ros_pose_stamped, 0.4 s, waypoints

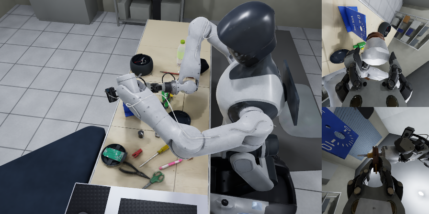R 508 -38 230, 96 28 9, -26 69 67, 15. L 555 12 296, 18 -72 -67, 39 -57 72, 78. Camera 291 835 1122, 9 -64 -76, -99 -15 1
right_pose: {position: {x: 0.5082, y: -0.0381, z: 0.2303}, orientation: {x: 0.152, y: 0.659, z: 0.360, w: 0.643}}
right_gripper: {position: 0.0153}
left_pose: {position: {x: 0.5553, y: 0.0117, z: 0.2959}, orientation: {x: 0.887, y: 0.219, z: 0.000, w: 0.407}}
left_gripper: {position: 0.0776}

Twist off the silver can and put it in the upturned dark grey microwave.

right_pose: {position: {x: 0.5083, y: -0.0390, z: 0.2308}, orientation: {x: 0.152, y: 0.659, z: 0.360, w: 0.642}}
right_gripper: {position: 0.0000}
left_pose: {position: {x: 0.5494, y: 0.0513, z: 0.2959}, orientation: {x: 0.889, y: 0.214, z: 0.004, w: 0.406}}
left_gripper: {position: 0.0370}
